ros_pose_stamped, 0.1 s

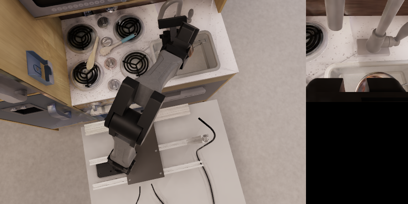R 384 -261 112, 69 -5 -72, -5 -100 2, 5. Camera 24 -116 901, 21 -4 -98, -20 -98 0
pose: {position: {x: 0.3843, y: -0.2614, z: 0.1115}, orientation: {x: 0.928, y: -0.017, z: 0.373, w: 0.019}}
gripper: {position: 0.0052}

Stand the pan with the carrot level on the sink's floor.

pose: {position: {x: 0.3922, y: -0.2800, z: 0.0562}, orientation: {x: 0.925, y: 0.004, z: 0.378, w: 0.014}}
gripper: {position: 0.0000}
